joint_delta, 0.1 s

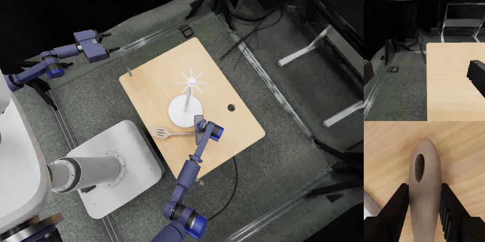R joints -19 89 48 -51 24 79 60, 529 -148 21, 4 0 -100, -47 -88 -2, 22. L joints 84 94 -80 -123 24 26 -16, 378 437 281, 94 2 -34, 2 -100 -3, 82. Camera 369 -225 1027, 11 18 -98, 85 -53 0

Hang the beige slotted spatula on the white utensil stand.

R475453465361500519522478
